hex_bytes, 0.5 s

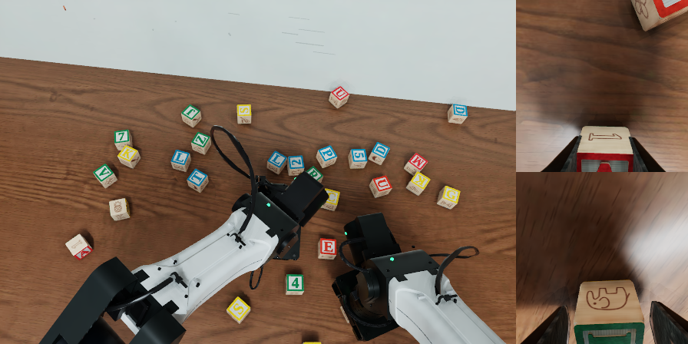R 187 755 125, -1 100 1, 38 1 -93, 49. L 39 752 249, 3 96 27, 100 -1 -8, 29. Camera 777, 2 89 46, 100 -3 0

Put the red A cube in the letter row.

81B7F17F98008008007818008017F87FE802800CC6
